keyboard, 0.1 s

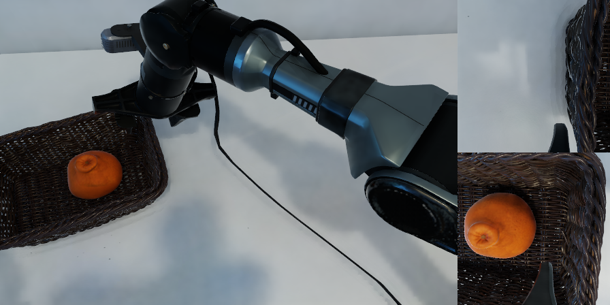R -134 460 327, -36 92 14, 89 29 36, 61. L -409 467 204, 19 92 34, 88 -31 36, 60. Camera 611, -3 86 51, 100 4 0

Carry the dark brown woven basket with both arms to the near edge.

R> d1 f2 x1
